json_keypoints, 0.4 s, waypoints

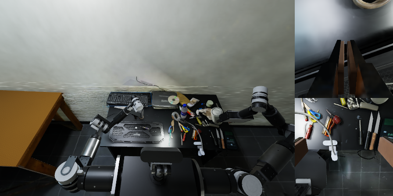R 338 -458 365, 30 0 -96, 1 -100 0, 74. L 533 162 54, -1 0 -100, -39 -92 0, 3. Camera -112 61 1129, 64 0 -77, 2 -100 2
{"right": {"points": [302.5, -458.3, 479.6, 337.4, -410.8, 365.0, 338.6, -504.8, 365.0]}, "left": {"points": [533.9, 161.3, 173.8, 528.7, 151.0, 53.8, 537.7, 172.2, 53.8]}}

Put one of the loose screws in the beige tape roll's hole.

{"left": {"points": [537.0, 154.2, 204.1, 532.4, 145.3, 84.1, 540.2, 163.7, 84.1]}}
